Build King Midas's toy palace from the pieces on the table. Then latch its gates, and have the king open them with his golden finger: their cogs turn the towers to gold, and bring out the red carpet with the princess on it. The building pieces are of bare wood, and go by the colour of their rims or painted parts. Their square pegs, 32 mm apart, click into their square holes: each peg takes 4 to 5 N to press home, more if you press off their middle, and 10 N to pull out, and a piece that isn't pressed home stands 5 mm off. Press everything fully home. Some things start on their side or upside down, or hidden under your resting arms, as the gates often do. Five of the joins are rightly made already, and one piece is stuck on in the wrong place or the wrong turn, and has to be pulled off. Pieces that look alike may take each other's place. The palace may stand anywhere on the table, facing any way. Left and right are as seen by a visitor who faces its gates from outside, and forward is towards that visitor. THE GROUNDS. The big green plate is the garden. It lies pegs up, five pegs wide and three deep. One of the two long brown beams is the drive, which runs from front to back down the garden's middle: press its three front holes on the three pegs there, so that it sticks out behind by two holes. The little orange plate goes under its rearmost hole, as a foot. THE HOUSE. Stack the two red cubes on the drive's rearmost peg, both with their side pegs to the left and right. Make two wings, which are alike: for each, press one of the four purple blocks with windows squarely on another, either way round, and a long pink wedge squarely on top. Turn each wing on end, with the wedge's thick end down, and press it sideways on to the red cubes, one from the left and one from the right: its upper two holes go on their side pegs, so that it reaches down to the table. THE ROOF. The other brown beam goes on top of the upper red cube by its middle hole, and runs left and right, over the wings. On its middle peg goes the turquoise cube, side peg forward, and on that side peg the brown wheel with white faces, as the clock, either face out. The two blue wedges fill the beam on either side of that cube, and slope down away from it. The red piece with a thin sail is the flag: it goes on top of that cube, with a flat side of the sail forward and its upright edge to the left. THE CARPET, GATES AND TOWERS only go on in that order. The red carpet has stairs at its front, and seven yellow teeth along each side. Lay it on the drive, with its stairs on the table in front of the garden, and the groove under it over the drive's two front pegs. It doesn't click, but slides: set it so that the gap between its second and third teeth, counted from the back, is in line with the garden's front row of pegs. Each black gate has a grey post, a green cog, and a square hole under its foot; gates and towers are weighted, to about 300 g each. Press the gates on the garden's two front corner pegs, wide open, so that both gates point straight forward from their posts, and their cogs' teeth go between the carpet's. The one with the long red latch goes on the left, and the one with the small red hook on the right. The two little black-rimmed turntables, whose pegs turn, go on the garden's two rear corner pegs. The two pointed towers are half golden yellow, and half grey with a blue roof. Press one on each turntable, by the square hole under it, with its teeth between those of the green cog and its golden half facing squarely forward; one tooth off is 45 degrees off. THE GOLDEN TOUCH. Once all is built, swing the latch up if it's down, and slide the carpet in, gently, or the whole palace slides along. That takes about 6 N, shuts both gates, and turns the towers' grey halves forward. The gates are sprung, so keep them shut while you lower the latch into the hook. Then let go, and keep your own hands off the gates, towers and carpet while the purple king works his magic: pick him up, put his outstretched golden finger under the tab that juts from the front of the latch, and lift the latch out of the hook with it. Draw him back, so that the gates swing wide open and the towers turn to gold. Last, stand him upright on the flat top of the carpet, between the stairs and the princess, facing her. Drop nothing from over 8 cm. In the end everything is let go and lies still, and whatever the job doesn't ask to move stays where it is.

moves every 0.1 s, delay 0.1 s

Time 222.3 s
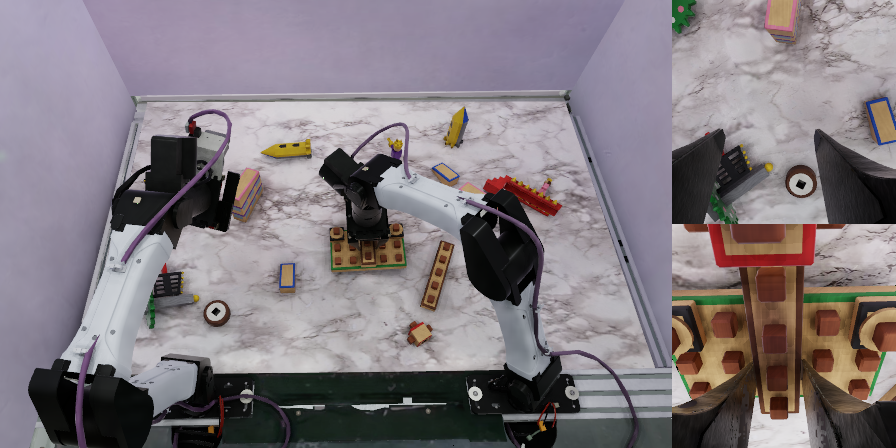C560 R520731373505598521600494504031 L446691370506575566597511478065

R497482501503501506490
R497482501503501506490
R497482501502501506490
R497482501503501506490
R497482501502501506490
R497482501502501506490
R497482501503501506490
R497482501503501506490
R497482501503501506490
R497482501502501506490
R497482501502501506490
R497484501502501506490
R498486501502501505490
R498488501502501505490
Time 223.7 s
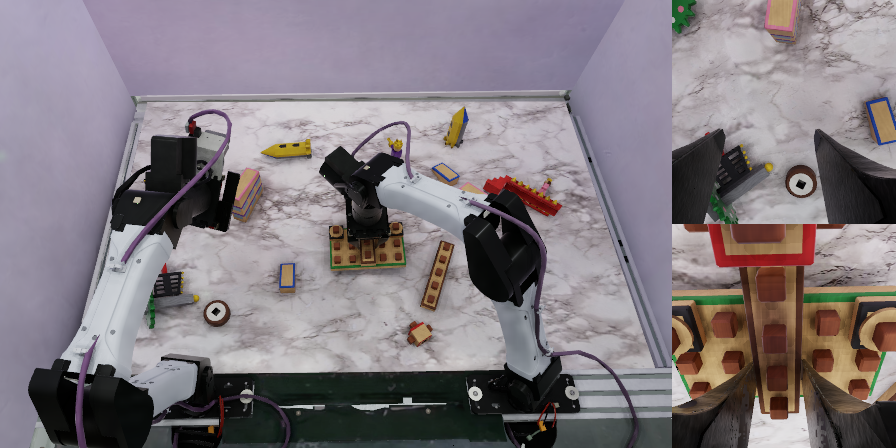C560 R519730373504597522600495504031 L446691370506575566597511478065

R498488501502501505490
R498493501502501505490
R498498501502501505490
R498502501502501504490
R498502501502501504490
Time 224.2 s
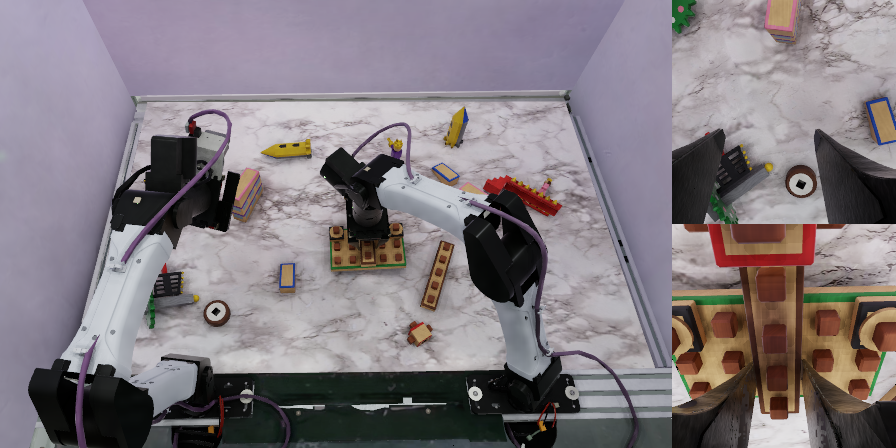C560 R520731372504597522600495504031 L446691370506575566597511478065

R497500502502501505490
R496500503502501505490
R497499502502501504490
R497501502501501504490
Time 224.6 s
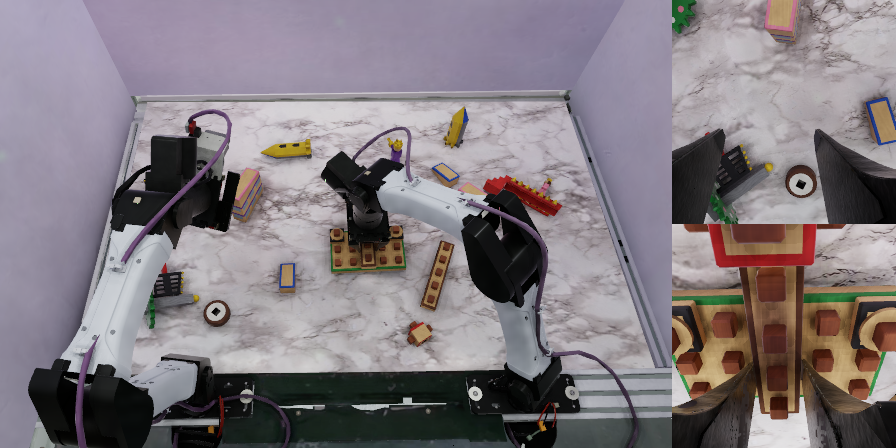C560 R520733372503597523600496504031 L446691370506575566597511478065

R497502502501501504490
R497504502501501504490
R498506501501501504490
R498505501501501503490
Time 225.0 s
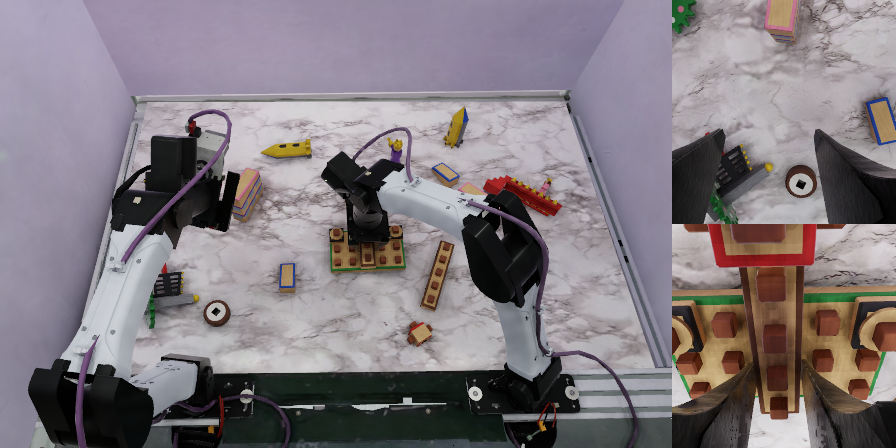C560 R520733372503597523600496504031 L446691370506575566597511478065

R498505501500501503490
R498504501
R498504501
R498504501
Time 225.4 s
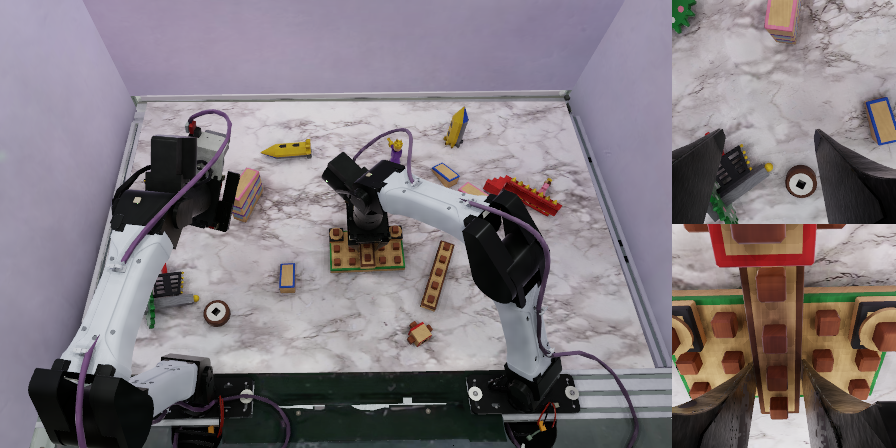C560 R519733373502597524600497504031 L446691370506575566597511478065

R499504500
R499504500
R499504500
R499504500
R499504500
R499504500
R499504500
R499503500
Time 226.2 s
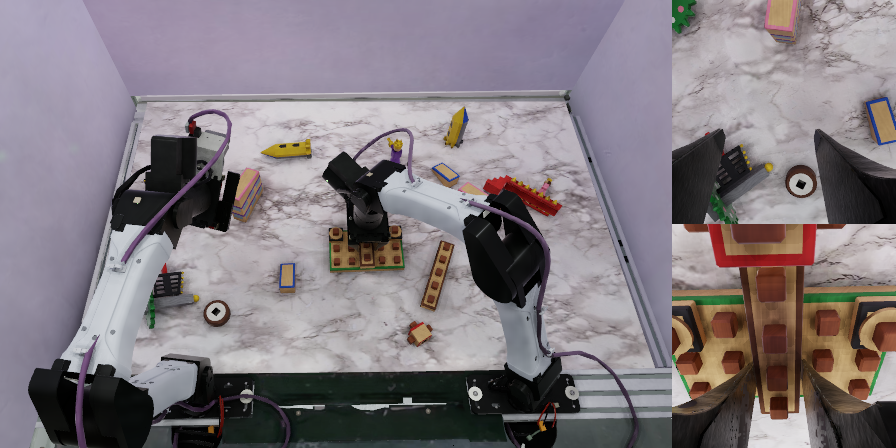C560 R519733373501597524600498503031 L446691370506575566597511478065

R499503500
R499503500
R500503499
R500503499501500500514
